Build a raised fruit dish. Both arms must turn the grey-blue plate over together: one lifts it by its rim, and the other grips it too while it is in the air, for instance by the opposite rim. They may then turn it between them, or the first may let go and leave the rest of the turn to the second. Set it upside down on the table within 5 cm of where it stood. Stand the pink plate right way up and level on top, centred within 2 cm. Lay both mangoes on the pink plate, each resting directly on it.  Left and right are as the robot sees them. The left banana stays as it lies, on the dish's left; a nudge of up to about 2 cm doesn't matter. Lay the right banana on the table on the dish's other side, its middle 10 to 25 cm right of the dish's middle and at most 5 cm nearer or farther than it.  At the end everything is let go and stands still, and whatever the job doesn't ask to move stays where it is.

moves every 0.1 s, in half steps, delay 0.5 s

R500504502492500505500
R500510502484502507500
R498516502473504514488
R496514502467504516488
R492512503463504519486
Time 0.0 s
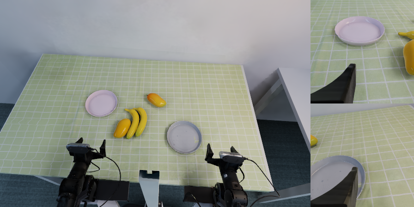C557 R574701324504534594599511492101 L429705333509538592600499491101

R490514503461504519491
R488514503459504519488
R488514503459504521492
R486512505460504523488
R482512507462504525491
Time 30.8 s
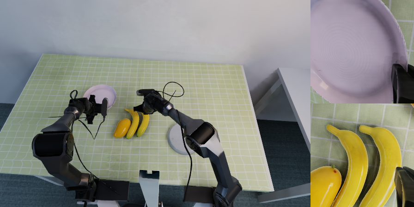C557 R489717377485595528598512513000 L423719378502592540496540408004

R500500500500500498506
R500500500
hold
hold
R500520496504506496500
R497538492509512491500
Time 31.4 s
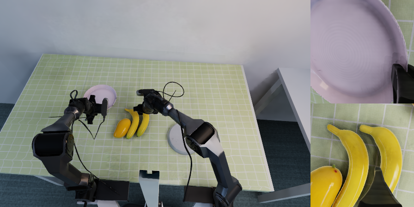C557 R489717377485595527598512513049 L423719378502592539496539408004

R496562498511516489500
R490580503511512491500
R493578513508508493500
R495570518506504498500
R497544514504500500460
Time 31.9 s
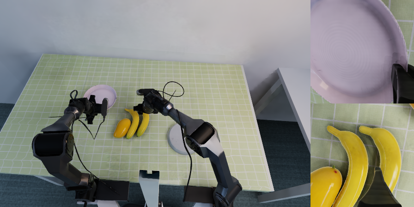C557 R490717377486595528599511512049 L423719378502592539496539408004

R499522510504500500460
R503508508502500500465
R502506506502500500468
R502508504502500500468
R502508504502500500468
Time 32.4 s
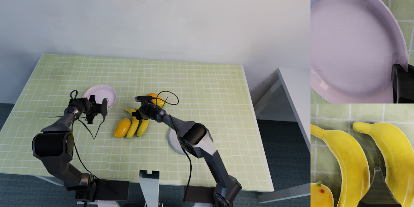C557 R488730378493594534600505506043 L423719378502592539496539408004

R502490504
R504472502
R514444497
R522416494
R528410492
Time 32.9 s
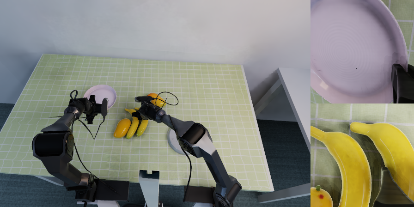C557 R487731378493593535600506506033 L423719378502592539496539408004

R527418490
R517448491
R511476489
R507492489
R505496490
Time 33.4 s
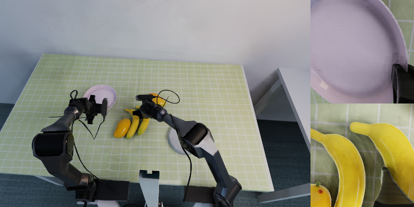C557 R490725378494593535600504506033 L423719378502592539496539408004

R503494490
R502492494
R502494496
R500496498
hold
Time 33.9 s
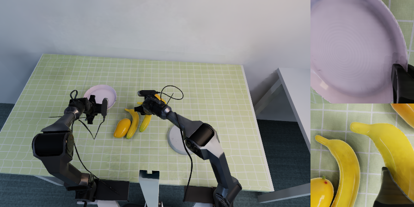C557 R492718379493593536600505506033 L423719378502592539496539408004

hold
hold
R524502494 L521496490502502500497
R545504489 L541492481
R567506485 L564488469502506500497
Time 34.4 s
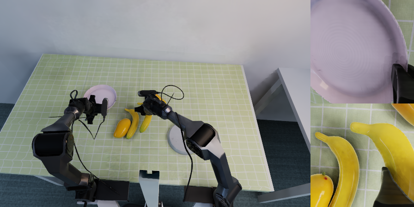C557 R492717377493593535600505506033 L423719378502592539496539408004

R573506489 L573486461502506500497
R573504489 L575488459500508500497
R573504487 L575490457500506500497
R573504487 L575492455500506500497
R571504487 L573492455500506500497
R573506487 L573494457500506502497
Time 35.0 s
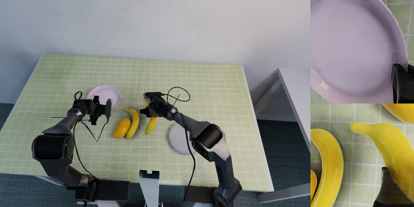C557 R501718374495594534600504505033 L429718376503592540494540409004

R575506487 L573494457500506502497
R573506487 L571494457500506502497
R573506487 L571494457500506500497
R575506487 L573496457500506500497
R573506487 L571496459502506500497
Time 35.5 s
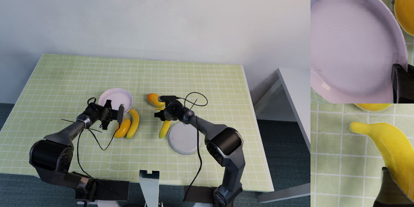C557 R519719370494594534600504505033 L446715369505591540489541409004

R573506487 L573494461502506500497
R575506487502498502490 L576494463502506500497
R575506489 L574496465502506500497
R577506489 L574498465502506502497
R577506489 L576500465502506502497
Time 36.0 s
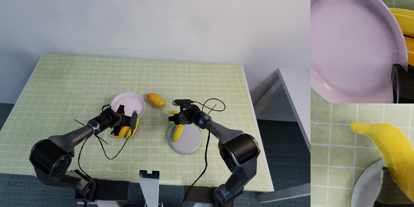C557 R536720366494594534600505505033 L462715360507592540483540410004

R575506487 L574500465502506502497
R577506487 L576502465502506500497
R579506488 L576502465502508500497
R579506488 L574502465502508500497
R579506488 L576504465502508502497
